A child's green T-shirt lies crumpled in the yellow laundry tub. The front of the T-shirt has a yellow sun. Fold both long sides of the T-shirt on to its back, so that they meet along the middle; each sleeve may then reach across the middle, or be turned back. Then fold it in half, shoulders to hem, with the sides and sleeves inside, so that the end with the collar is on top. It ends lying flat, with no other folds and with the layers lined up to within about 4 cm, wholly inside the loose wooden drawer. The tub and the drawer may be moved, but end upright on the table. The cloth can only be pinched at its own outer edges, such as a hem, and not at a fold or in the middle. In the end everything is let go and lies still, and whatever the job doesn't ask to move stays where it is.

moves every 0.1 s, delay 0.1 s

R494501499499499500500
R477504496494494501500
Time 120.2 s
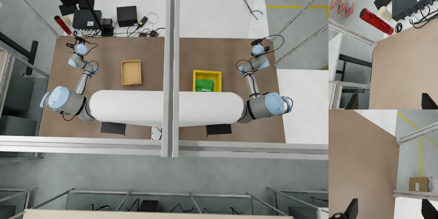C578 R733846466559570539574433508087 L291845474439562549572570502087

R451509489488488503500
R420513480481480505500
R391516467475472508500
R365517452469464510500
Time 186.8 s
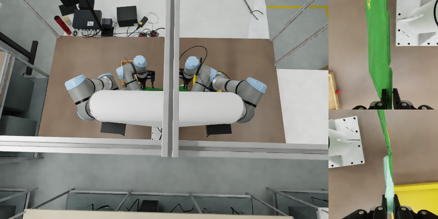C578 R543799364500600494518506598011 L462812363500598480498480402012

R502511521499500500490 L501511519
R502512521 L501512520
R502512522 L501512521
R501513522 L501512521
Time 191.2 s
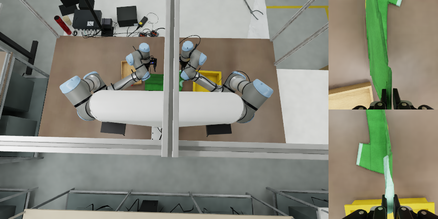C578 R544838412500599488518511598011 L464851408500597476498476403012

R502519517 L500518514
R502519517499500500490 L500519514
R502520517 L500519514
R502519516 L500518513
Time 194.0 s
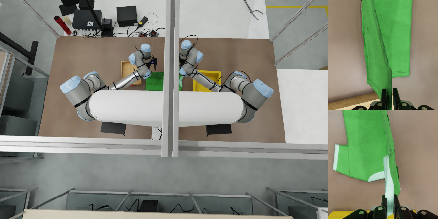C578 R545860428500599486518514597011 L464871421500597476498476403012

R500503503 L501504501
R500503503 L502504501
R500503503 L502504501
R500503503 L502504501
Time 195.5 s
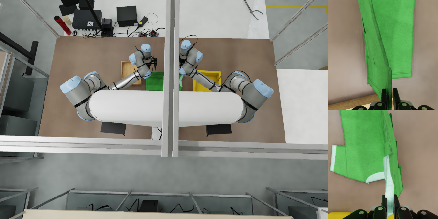C578 R545862429500599486518514597011 L464873422500597476497476403012

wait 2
R501502503 L500503506502500500490
R501504506502500500490 L500505511503500500490
R501506509 L500508516505500500490
R501508511504500500490 L500509520506500500490
R501509512504500500490 L501509522507500500490
R501510512505500500490 L501510523508500500490
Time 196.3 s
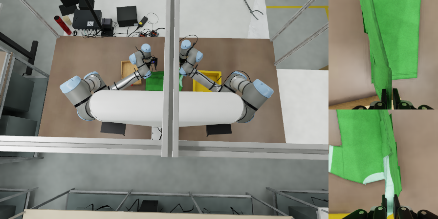C578 R545863431500599488518512598011 L464875425500598480497480402012

R502511512505500499490 L501510524508499500490
R502510510504500499490 L500508521507499500490
R502510510504500499490 L501509520507499499490
R502510510504500500490 L501509520507500499490
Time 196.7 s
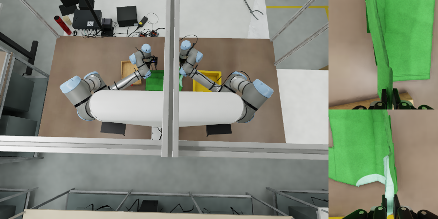C578 R545865434500600492518508598011 L464877430500599486498486401012

R502511510504500500490 L501509521507500499490
R502511511504500500490 L500510522507500500490
R502511511504500500490 L499511523507500500490
R502511511504500499490 L500511523508500500490
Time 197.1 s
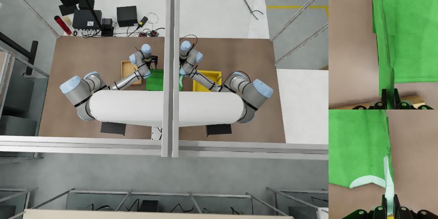C578 R545867437500600496518504598011 L464880436500600493497493400012

R502511511504500499490 L501511523508500500490
R502510509504500499490 L501509520507500500490
R502513503507500499490 L501511513510500499490
R502515497511500499490 L500513506513500499490
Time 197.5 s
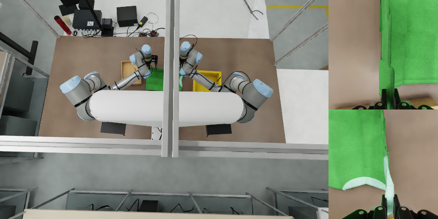C578 R545869440500600499518501598011 L465882441500600498497498400012

R501517492514500499490 L499515501516500499490
R500518489516500500490 L498516497518500499490
R500519487517500500490 L499517495519499499490
R500518486517500500490 L499517495520499499490
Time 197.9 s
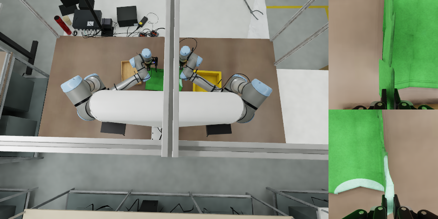C578 R545873438501599512518488598011 L465886441500599513497513401012

R500518485518500499490 L499517494520499499490
R500518485518500499490 L499517494520500499490
R500518485518500499490 L499516494520500499490
R499518485517500499490 L499515494519500499490
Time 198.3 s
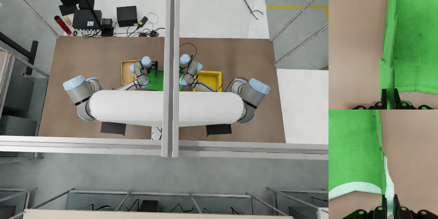C578 R545878435501596526518474595011 L465890440501596529497529404012

R499518484517500500490 L499514493518500499490
R499518484516500500490 L498513493518500499490
R500517484515500500490 L498513493517500499490
R500517483515500499490 L498512493517500499490
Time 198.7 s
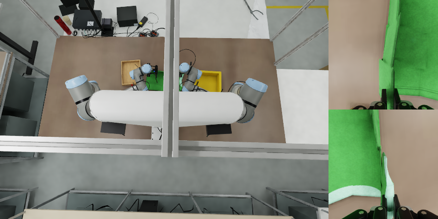C578 R545881432501592538518462591011 L465893439501591542497542409012

R500517483514500499490 L499512493517500499490
R500517483514500499490 L499512493517500499490
R500517483514500499490 L499512493517500499490
R500518483512500500490 L498512493514500499490
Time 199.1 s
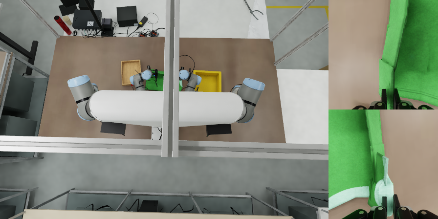C578 R545886428502587549518451586011 L465896437501584554497554416012

R500518483510500500490 L497512494511500499490
R499518484508500500490 L497511494508500499490
R500519484507500500490 L498511494506500499490
R500520484506500500490 L498511494506499500490
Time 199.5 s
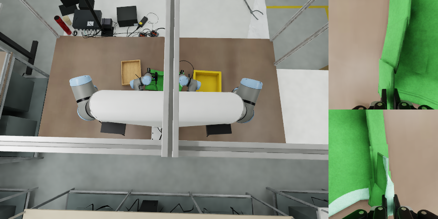C578 R544890425502582557518444581011 L465899436502578563498563422012

R501521484505500499490 L498511494505499500490
R501518487504500499490 L498510495505499500490
R501518487504500499490 L498508496503500500490
R501518486505500499490 L498507498
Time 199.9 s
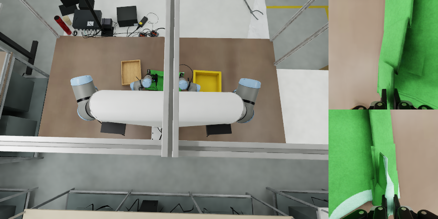C578 R544894421502579561518440578011 L465901434502575566498566425012

R501519486505500500490 L498506498
R501520485506500500490 L498505499
R501520484506500500490 L498505499
R501518486505500499490 L498504499
